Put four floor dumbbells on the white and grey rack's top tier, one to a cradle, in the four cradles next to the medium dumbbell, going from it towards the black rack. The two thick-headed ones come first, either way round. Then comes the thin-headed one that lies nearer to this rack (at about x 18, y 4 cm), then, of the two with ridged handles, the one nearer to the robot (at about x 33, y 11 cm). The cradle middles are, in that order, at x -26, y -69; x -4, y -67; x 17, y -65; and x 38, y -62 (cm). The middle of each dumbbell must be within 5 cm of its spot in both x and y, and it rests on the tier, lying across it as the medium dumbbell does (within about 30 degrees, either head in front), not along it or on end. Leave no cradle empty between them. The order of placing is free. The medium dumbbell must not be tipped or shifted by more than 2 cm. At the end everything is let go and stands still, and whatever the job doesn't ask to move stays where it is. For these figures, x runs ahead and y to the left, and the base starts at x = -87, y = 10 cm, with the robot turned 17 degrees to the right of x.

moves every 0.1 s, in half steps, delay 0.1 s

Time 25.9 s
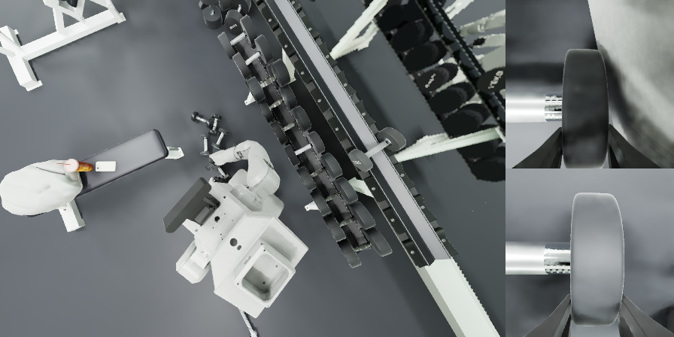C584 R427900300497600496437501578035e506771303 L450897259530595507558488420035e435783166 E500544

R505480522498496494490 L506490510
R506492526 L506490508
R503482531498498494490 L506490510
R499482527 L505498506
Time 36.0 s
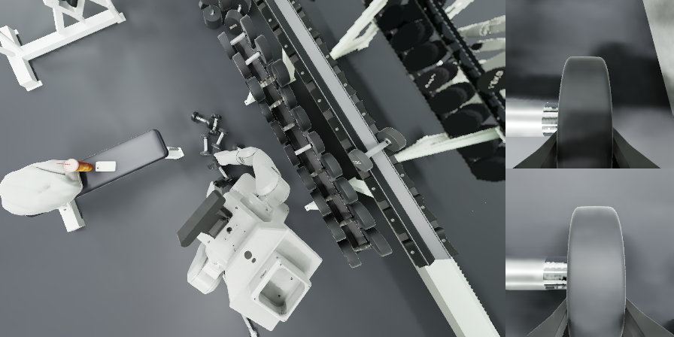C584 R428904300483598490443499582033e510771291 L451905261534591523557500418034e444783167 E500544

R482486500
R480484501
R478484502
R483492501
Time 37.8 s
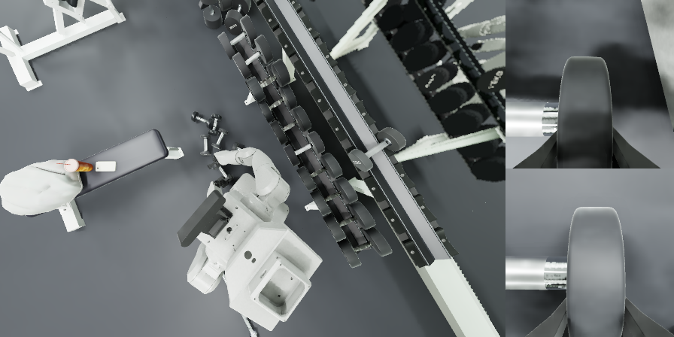C584 R428905300485598487442502581034e509771291 L452904260535591523558499418034e444783167 E500544

R449470529503502510490 L517472546512502495490
R443466534505502512490 L519466554513504494490
R444462536506502511490 L519464554515504496490
R448460538506502511490 L518462553515504496490
R448450538506502511490 L518452553515504496490
R445440537506502511490 L518442553515504496490
R441432538505502512490 L513434554515504496490
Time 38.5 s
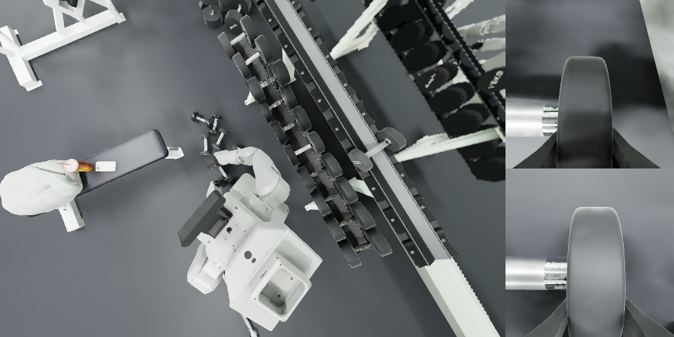C584 R428902300485598488442501581033e510771293 L452902261535591523558499418034e444783165 E500544

R438428544505504512490 L509430558515504496490
R430422550505504512490 L503424563515502496490
R424416555505502512490 L496422568515502496490
R419412559506502513490 L490418573516502497490
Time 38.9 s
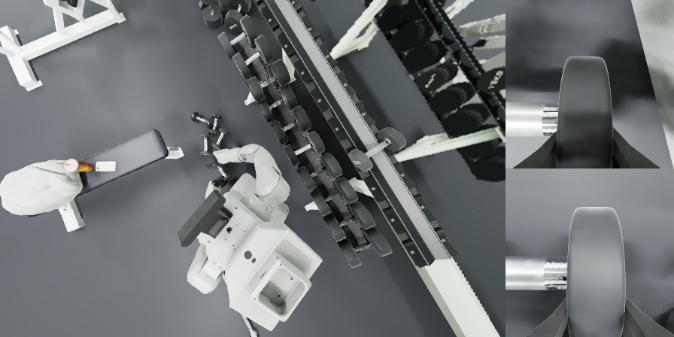C584 R426896301485598487442502581033e513769297 L450895262535591522558497418034e442783162 E500544

R416410562506504513490 L489418574516504497490
R415412560506504513490 L486418574516504497490
R419414562506504513490 L487420573516504497490
R419418559506502513490 L490424570516502497490
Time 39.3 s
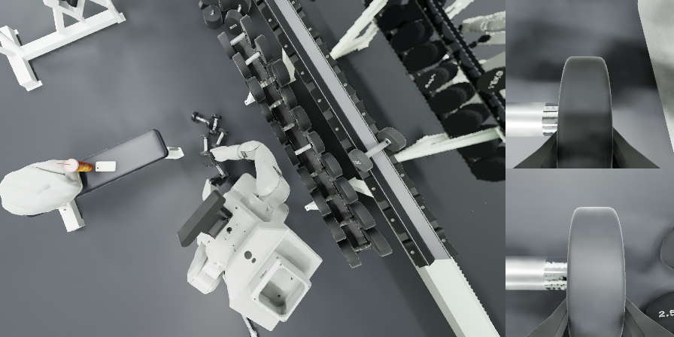C584 R422888305485598488442501581033e514766301 L446888266535591523558498418034e439782161 E500544

R422422556506504513490 L493428570516504497490
R428430551505504512490 L499436565515504496490
R433436548505504512490 L504442561515504496490
R438444544505504512490 L510450556515504496490
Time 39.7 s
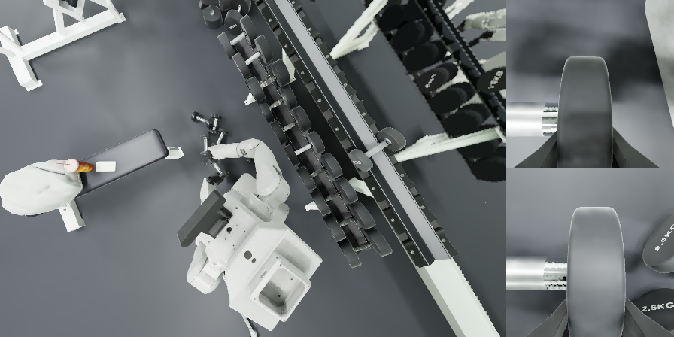C584 R419884307485598488442501581033e513765303 L442883268535591523558498418034e437782161 E500544

R441448538506504513490 L513454554516504497490
R444450539505504512490 L515456553515502496490
R444452539505504512490 L514458551515502496490
R444452539505502512490 L515458553515504496490
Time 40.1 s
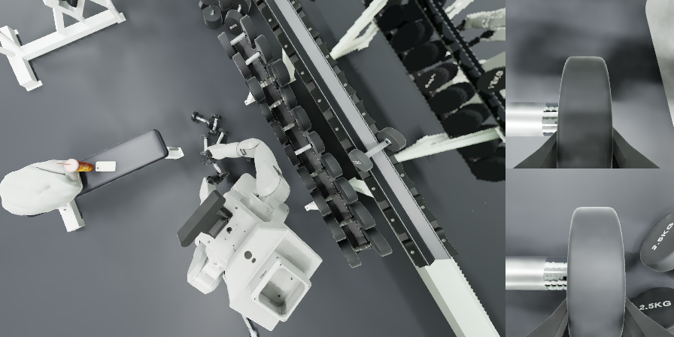C584 R418883308484598488442501581033e513764304 L442883269535591523558498418034e436782161 E500544

R444452539505504512490 L515458553515504496490
R444452539505504512490 L514462548515502496490
R444452539506504513490 L513462547513502497490
R442452537506504513490 L513462547513504497490
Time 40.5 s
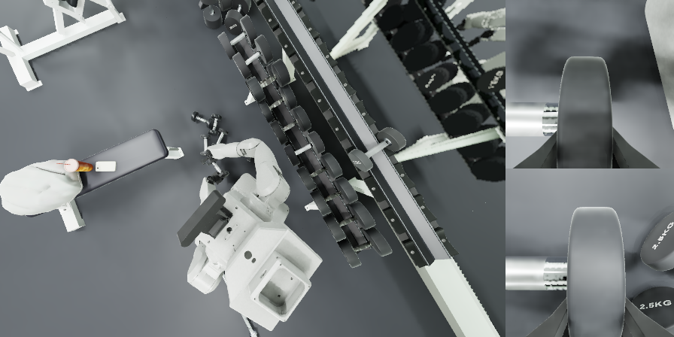C584 R418883308485598488442501581033e513764304 L442882269535591523558498419034e436782162 E500544

R447458536505502512490 L513464547513504497490
R449462532506502511490 L514466543513504497490
R450462528505502509490 L517468540513504497490
R458468524505502509490 L519470536512504495490
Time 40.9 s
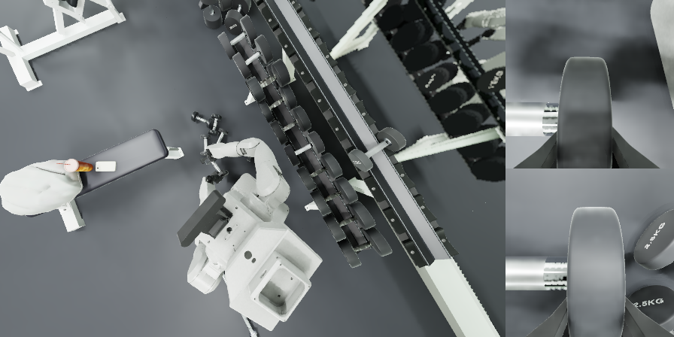C584 R417881310484598489442500581033e513764305 L441881271534591525558500419033e436782162 E500544

R463472521502504509490 L522472533509504495490
R464474519502504509490 L525472531509504495490
R464474519502504509490 L525472531509504495490
R465470521504502507490 L526472528509504495490
R467470522504502505490 L524472526508502494490
R465458526507500502490 L524460529509500492490
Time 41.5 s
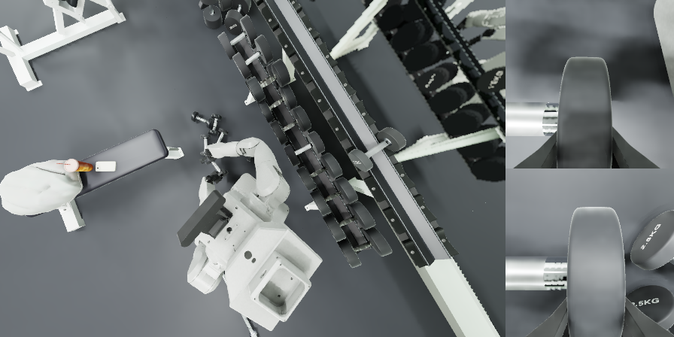C584 R416881310484598489441499581033e512763306 L440881271534591525559501419033e436782162 E500544

R463444533508498501490 L525448534510500490490
R459428542510498502490 L522434539510498490490
R457420551510498502490 L518426544511498491490
R456410560511498504490 L517420548511498491490
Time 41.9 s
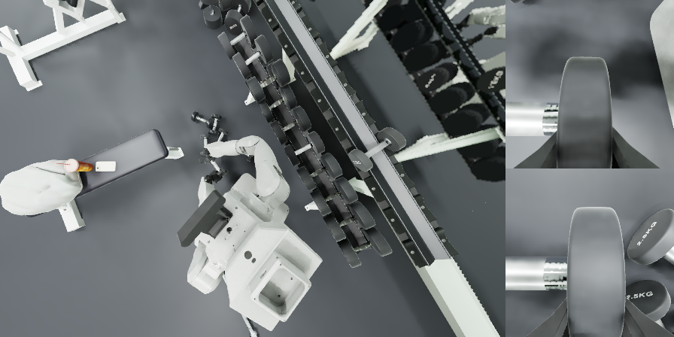C584 R415874312488599490439500579033e512760309 L441874274536589528561500421033e435782160 E500544

R457406567513500503490 L515416553511500491490
R456404570511502504490 L515414553511502491490
R458402571511502504490 L516410557509502492490
R456400573512502505490 L513408557511502494490
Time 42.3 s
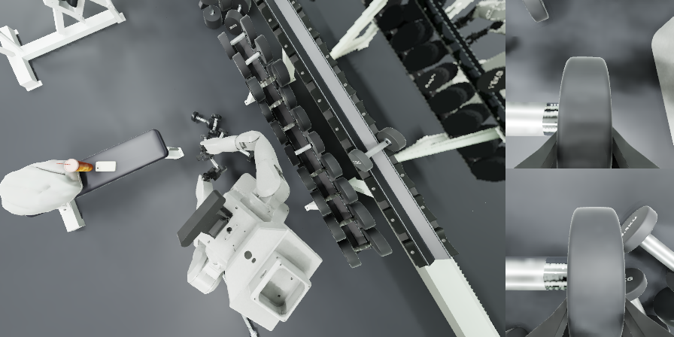C584 R413862317490599492437500578033e512755315 L439862280538587531563500422033e434781161 E500544

R456398575511502507490 L513408559511502494490
R457396577511504507490 L513406559511504494490
R460396577512504505490 L513406559511504494490
R460396577512504505490 L514406558512504493490
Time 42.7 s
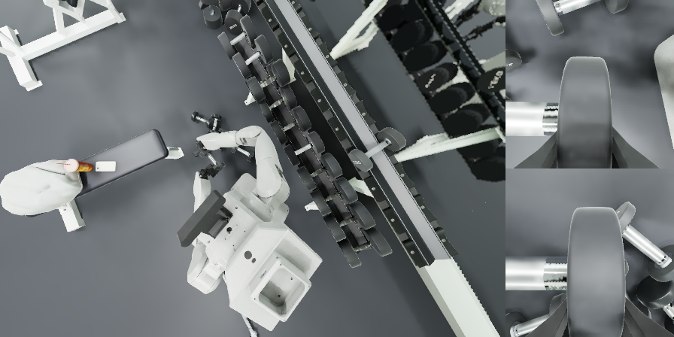C584 R410850323491599494436499577033e513749321 L437851286538587533564501423033e431781164 E500544

R460396577511504507490 L514406558511504494490
R460396577512504508490 L513406559511504494490
R462394580512506508490 L513402559511504494490
R462390580512506508490 L511400561511504494490
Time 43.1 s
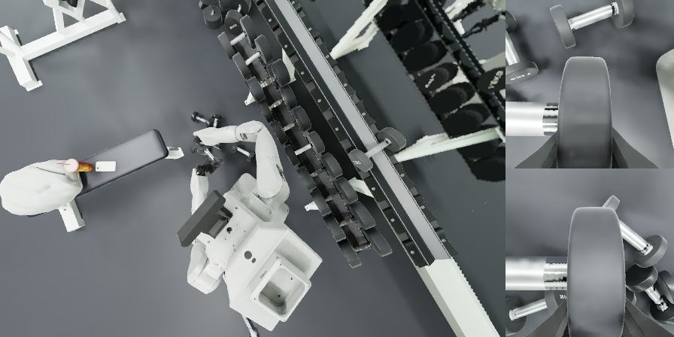C584 R409838330492600495436498577033e513743327 L435839293538586534564502423033e428780168 E500544

R461388579511506507490 L508398560511504494490
R461386579512506508490e496460527 L507396562512504495490
R460384580512506508490e498460525 L505394563512502495490
R464384579510506510490 L503392563512504498490
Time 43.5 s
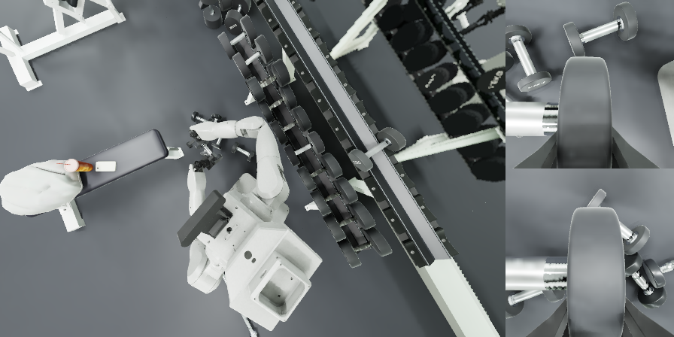C584 R407825337492600497436497577033e513737331 L433827300539585536564503423033e425778173 E500544

R464382579510506510490 L504390564512504498490
R464376582510506510490 L502386566513504497490
R465374583512506508490 L499384568514502499490
R465370583513508510490 L496382568514502499490
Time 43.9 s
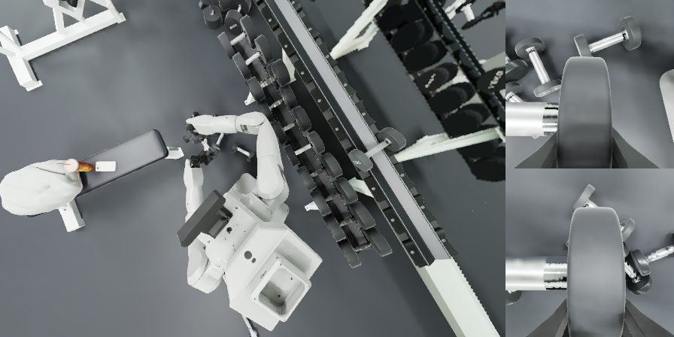C584 R405812345492600498436496577033e513731335 L431814308539584537564504423033e422775181 E500544

R465368583512508511490 L496380568513504500490
R468366584510508510490 L496376568513504500490
R471364584510508510490 L495372569513502500490
R469358585512508511490 L492372572514502501490
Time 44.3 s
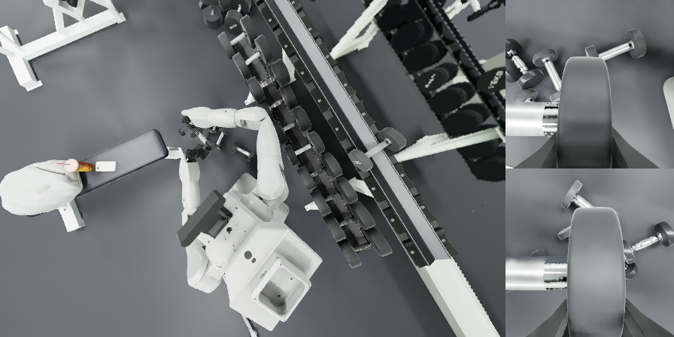C584 R402794355492600501437494577033e513722339 L429797317539584538563506423033e417771190 E500544

R469356585512508511490 L489370571514502501490
R472354585512510511490e492450519 L489368571515502503490
R473354584510510512490e491452518 L487366573515502503490
R475354583510510512490 L486366571515502503490
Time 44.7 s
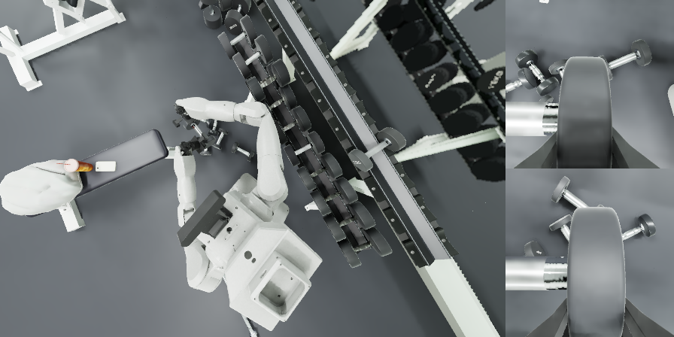C584 R400779363490599503438492578033e512715342 L426783325538584540562508422033e413765199 E500544

R477354582510510512490 L485366570514502504490
R478350580510510512490 L485362570515502503490
R478348580510510512490 L482360572517502504490
R478346577510510512490 L480360571518500506490
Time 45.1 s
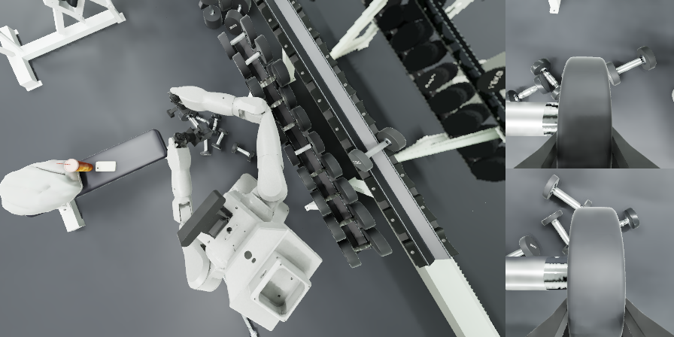C584 R399762372489599505440489579033e510708344 L423768334538583540560511421033e409757210 E500544

R480346576511510514490 L480360571518500506490
R481346575511512514490 L479360566516500507490e461422563
R483344574510512515490 L479360566516500507490e459416560
R483342574511512517490 L475358564516500507490
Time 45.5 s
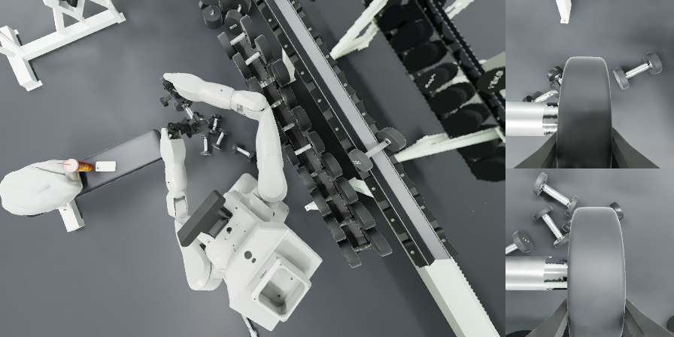C584 R397745381487599508442486580033e507700346 L421752342537583541558514420033e404747220 E500544

R485340572513512515490 L475358564518500509490
R486336571514512517490 L475358564519500508490
R488336567514512517490 L477358560519500508490e467406548
R489336566512512518490 L477356558519500510490e463400543
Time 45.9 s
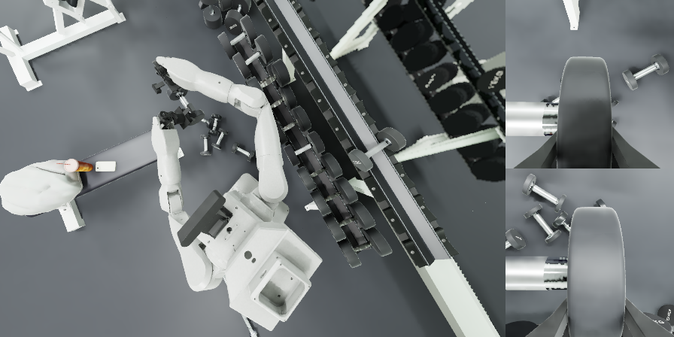C584 R396727390484598512445481581033e504691347 L418736351536583543555519419033e400734228 E500544

R490336563512512518490 L472354554519502510490
R492338559514514520490 L471360550520502512490
R495340556517514520490e500428503 L474366550521500513490
R500358547514514520490e507434502 L479378541520500512490e474416522
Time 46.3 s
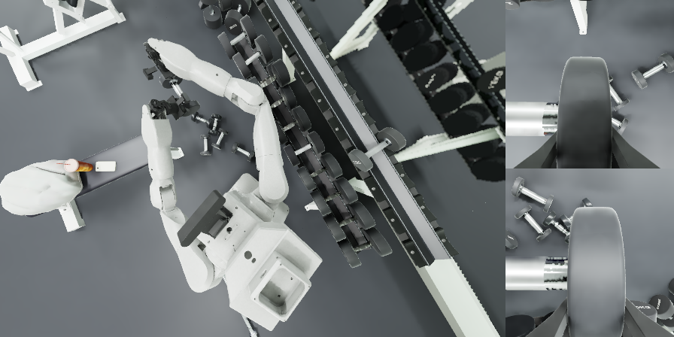C584 R394707397479596517450475583033e502683347 L414718358533583545550525417033e395720234 E500544

R504368543514514520490 L482390535519500510490e470420514
R505386535512512518490 L480402527519500510490
R501398530511512517490 L481412524518498509490
R501410530513512515490 L482424522518498506490
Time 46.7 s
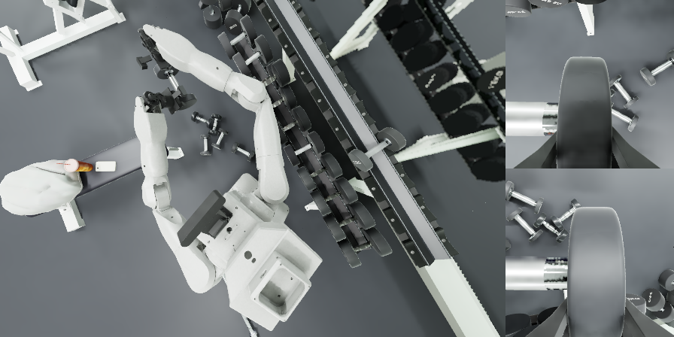C584 R395698399477595519453471583033e503678347 L414711359531583546547529417033e392712236 E500544

R502418527511510514490 L482430522518498506490e483456501
R502424527511510514490 L487436521517496504490e483460501
R500428526509508514490e508468501 L484436518515494506490
R499428524509508514490e508468501 L484438518515494506490
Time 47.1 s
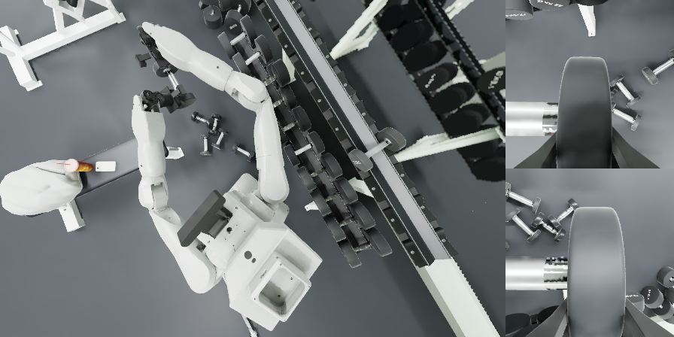C584 R395697399476595520454471584033e503677347 L413710359532583546546529416033e391710236 E500544

R499428527511508514490 L484438521517494504490
R499430527511508514490 L485440523517494504490
R499430527510508512490 L487440521517494504490
R498432525510508512490 L485446520514494504490
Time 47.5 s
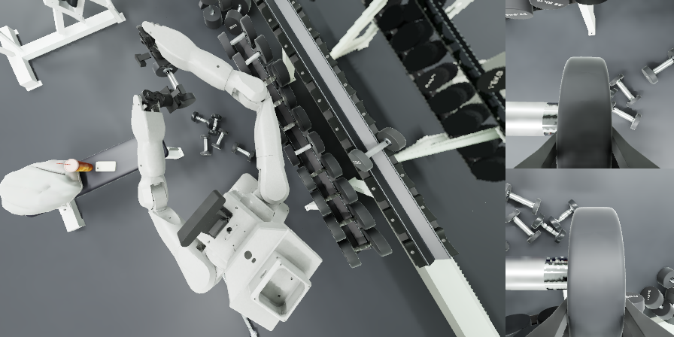C584 R395695399476595520454470584033e504675348 L413709360531583547546530416033e390709236 E500544

R499438524510508512490 L487454516513496503490
R502444524509508511490 L489460515513496503490
R501456520506508511490 L490468513510496502490
R502466519505508509490 L492474509508496501490
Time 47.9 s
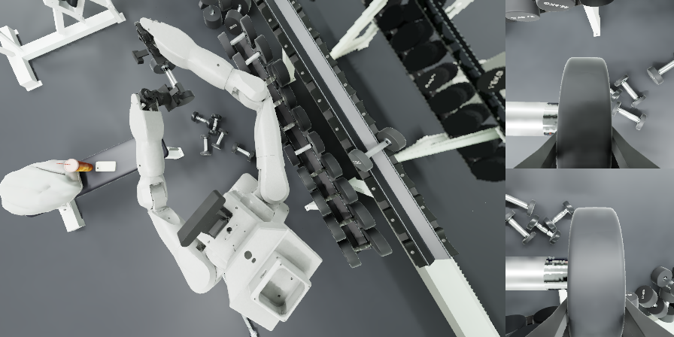C584 R395691400474594523455467583033e504674348 L413706361530582549546533417034e390708236 E500544

R501472517504506507490 L494478508506496501490
R500500500500500500490 L500500500500500500490
R500500500 L500500500
R500506503 L502506499
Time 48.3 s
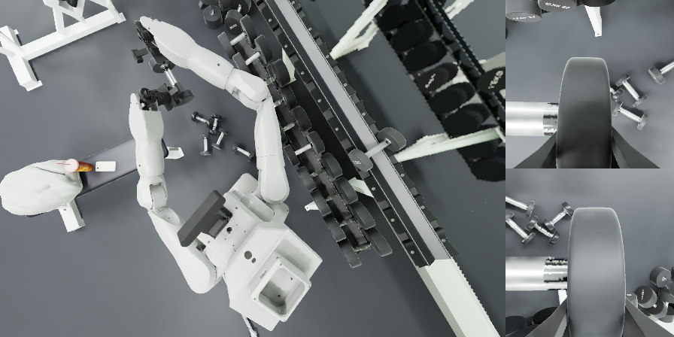C584 R395691400473594522455468583033e504674348 L413706360530582549546533417034e390708236 E500544

R498514504 L503516500
R495518504 L503522500
R494520502 L504526499
R493520504 L504526499
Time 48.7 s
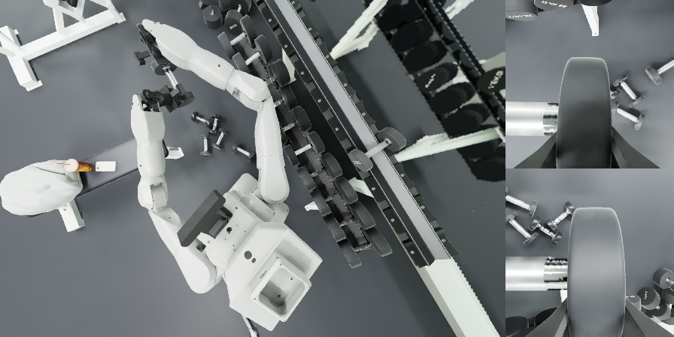C584 R395696399474594521454469583033e505676348 L413710360530582548546531417034e390710236 E500544

R494516505 L504524499
R494514505505504503490 L508522501
R494514505505504503490 L510520500
R494514508504504505490 L513520500
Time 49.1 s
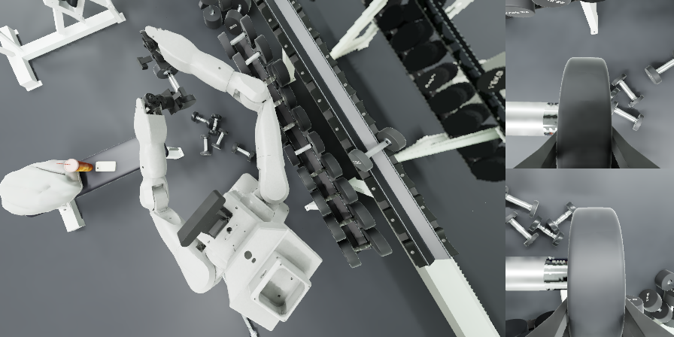C584 R395701398474594521454469583033e505678348 L413715359530582548547531417034e390714234 E500544

R492514506504504505490 L513520500
R491514508504504505490 L516520500
R494512508505504503490 L520520499
R495502509504506505490 L520508502504502502490
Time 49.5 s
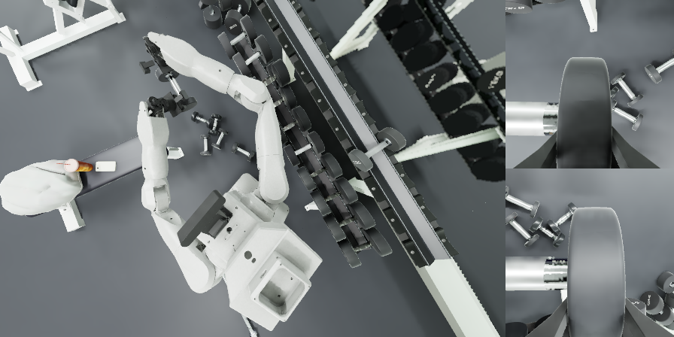C584 R394706397474594520453469583033e506681348 L413720358529583548548531418034e390716232 E500544

R495490512504506505490 L520498502506504501490
R495482512504506505490 L518492503504504502490
R495480512505506506490 L519490505504504502490
R493478511505504506490 L519488505504504502490
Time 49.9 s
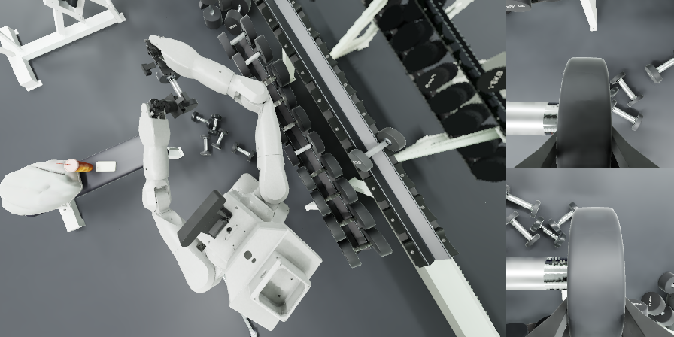C584 R394708397475595520453470583033e506681348 L413721358529583548548531418034e390717232 E500544

R495480512505506506490 L519488505504504502490
R495480512505506506490 L519488505504504502490
R495480512504506505490 L518488503504504502490
R495480512504506505490 L518490503504504502490
R495480512505506506490 L519490505504504502490
R493480511505504506490 L519488505504504502490
R496476511504506505490 L515484503
R498472510503506503490 L513480503
R499460511503506503490 L510470502503506500490
R503450510501506502490 L507460505502506499490
R506444513501506502490 L505452506500506500490
R510440515503506503490 L505450509503506500490e490456510
R509446514 L501458507e487458506
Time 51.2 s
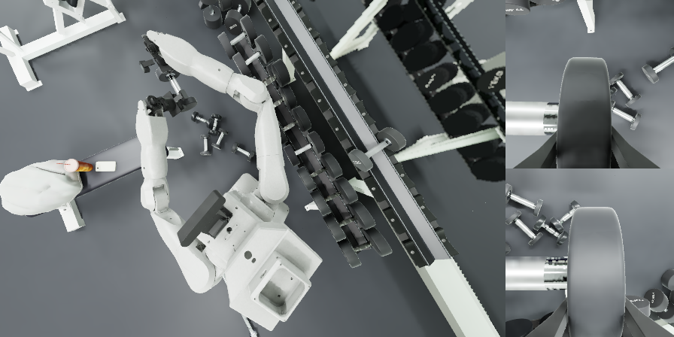C584 R396701399476595520455471584033e505678348 L414714359531583547546530416034e390713234 E500544

R509456511501502502490e506466501 L495466504501504502490
R505468509e504468499 L496478501
R505474509 L497484503
R504478507 L495490504
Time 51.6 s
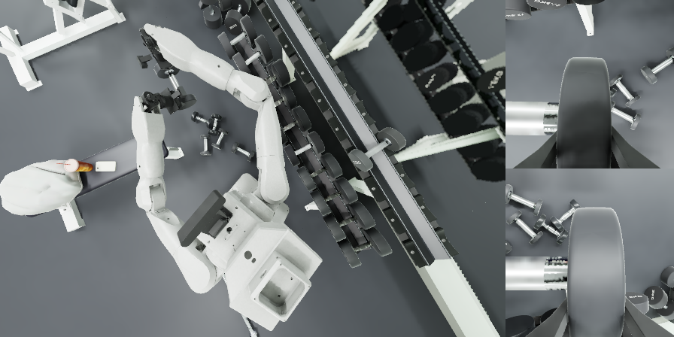C584 R396698399476595520456471585033e505675348 L414711359532583546545529416034e388709234 E500544

R502482506 L497494503
R502484506 L497496503
R504484507 L497496503
R502484506 L497496503
R502484506 L497496503
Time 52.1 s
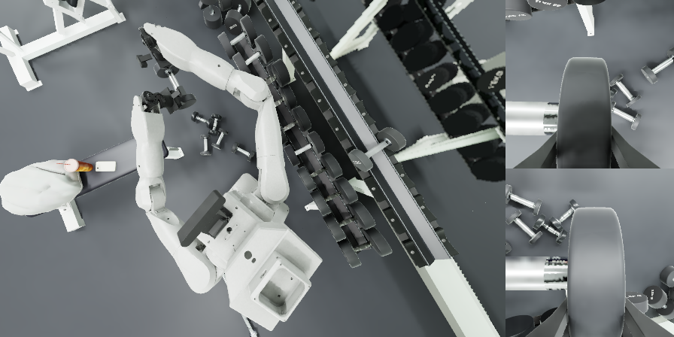C584 R396698399476595520456471585033e505674348 L413711359532583546545530416034e388708234 E500544

R502484506 L498496501
R502484506 L498496501
R502486506 L498496501 B501500494
R504486505 B502500488
R504486505 B503500483
R505486506 B504500482
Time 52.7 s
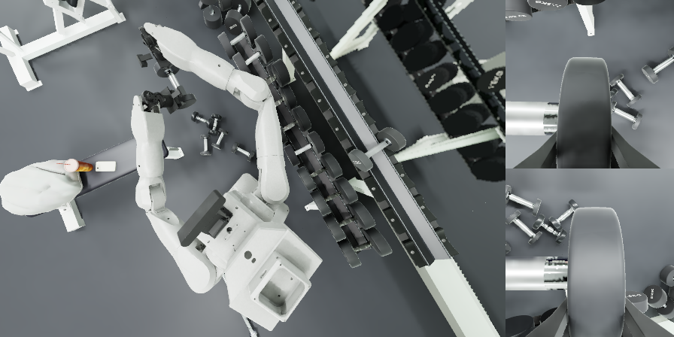C584 R399698401476595521458471586033e508674348 L415711360532583546543530415034e389708236 E500544

R505486506 B505501480
R505486506 B506501480
R504488505 B506501480
R503490503 B506501481
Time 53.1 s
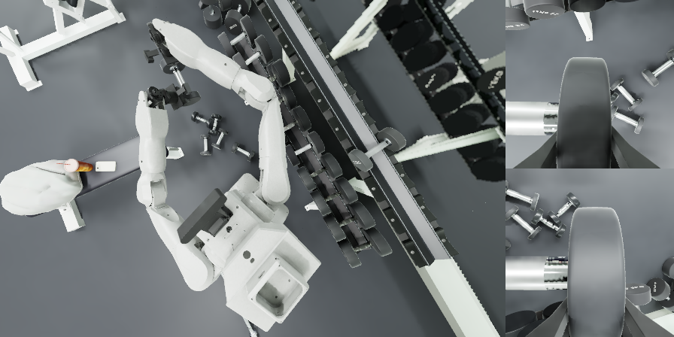C584 R407697405477595522461471587033e513674348 L422711364534583545539530413034e390708241 E500544

R503490503 B505501481
R503492503 B505501481
R503490503 B505500481
R503490503 B506500481
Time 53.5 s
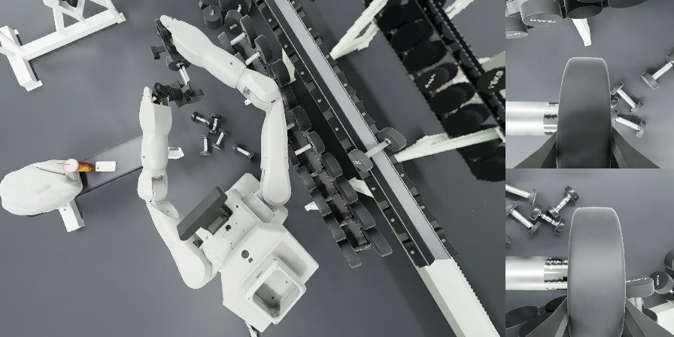C584 R413697409478595523464471589033e517674347 L426711367536583543536530412034e390708246 E500544

R503490503 B506501481
R503492503 B506501481
R503490503 B505501481
R503490503 B505501481
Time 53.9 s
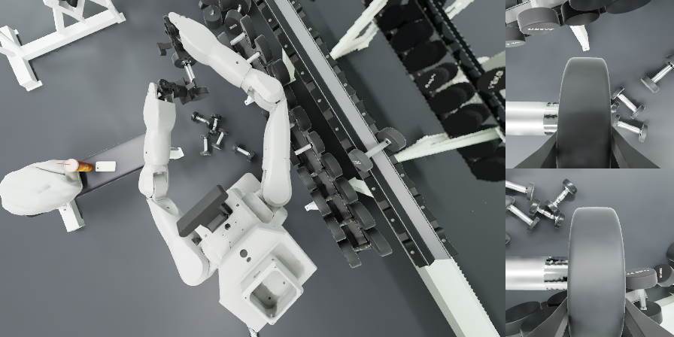C584 R422697413479595523468471590033e523674347 L433711371538583542532530410034e391708251 E500544

R503492503 B505501481
R503490503 B506501480
R503490503 B506501481
R503492503 B506501481
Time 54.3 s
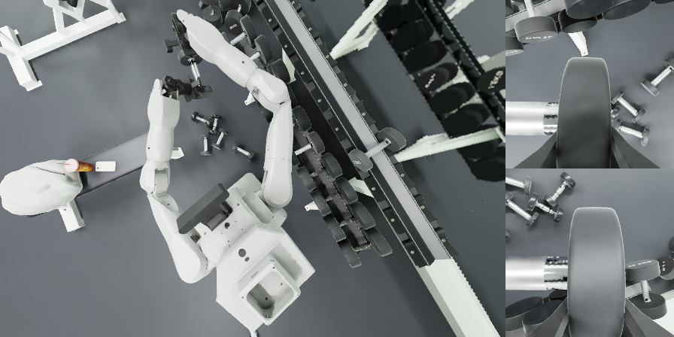C584 R428697416480595524472471591033e527674346 L438711373539583540529530409034e392708255 E500544

R503490503 B505501481
R503490503 B505501481
R503490503 B505501481
R503492503 B505501481
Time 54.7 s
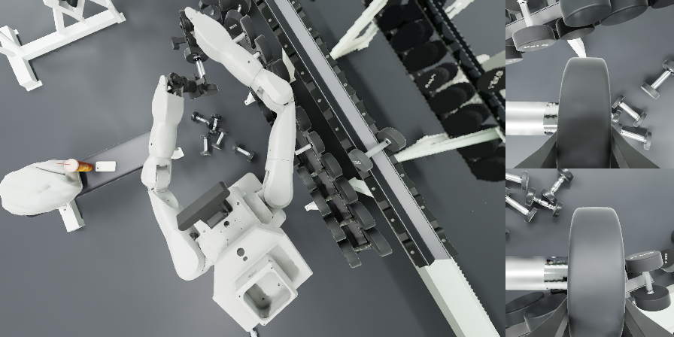C584 R437697419481595525476471592033e533674345 L445711376541583539525530408034e394708260 E500544

R505490504 B506501480
R505490504 B506501480
R503490502 B506501481
R503490502 B505501481
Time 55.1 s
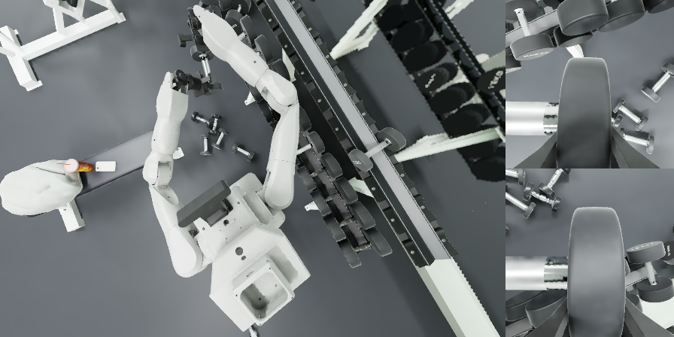C584 R444697422482595526479471593033e537674345 L450711379542583537521530407034e395708264 E500544

R503490502 B505501481
R503490502 B505501481
R503490502 B505501481
R503490502 B505501481
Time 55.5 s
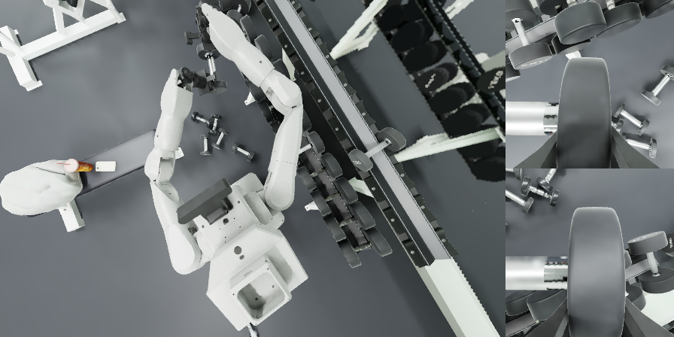C584 R453697425483595527483471594033e542674343 L457711381544583535517531406034e397708270 E500544

R503492502 B505501480
R503492502 B506501481
R505490503 B506501481
R503490502 B506501481
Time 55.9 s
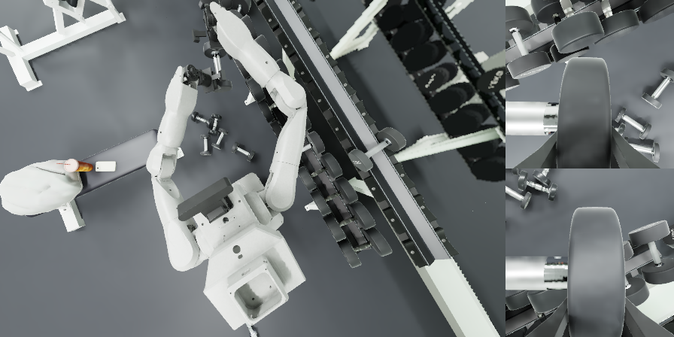C584 R460697427484595527487471595033e546674342 L463710383545583533514530406034e399708273 E500544

R503492502 B505501481
R503492502 B505501481
R503492502 B505501481
R503492502 B505501481
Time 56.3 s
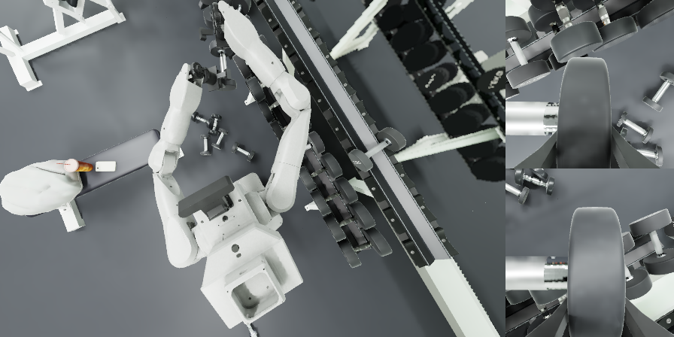C584 R469697429485595528491471595033e552674340 L470710385547583531510531405034e401708279 E500544

R502492501 B505501480
R502492501 B505501480
R504492502 B505501481
R504492502 B505502481
